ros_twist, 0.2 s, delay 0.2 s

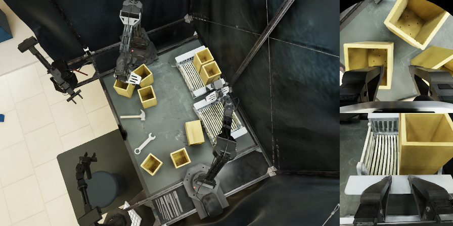R 289 38 100, -1 84 -54, 100 3 2, 30. L -148 235 167, 12 14 -98, 76 -65 0, 39. Camera -143 -323 1426, 10 22 -97, 91 -41 0

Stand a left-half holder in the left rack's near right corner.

right_twist: {linear: {x: 0.000, y: 0.000, z: 0.000}, angular: {x: 0.00, y: 0.00, z: 0.00}}
right_gripper: {position: 0.030}
left_twist: {linear: {x: -0.026, y: 0.005, z: -0.004}, angular: {x: 0.02, y: -0.05, z: -0.07}}
left_gripper: {position: 0.040}
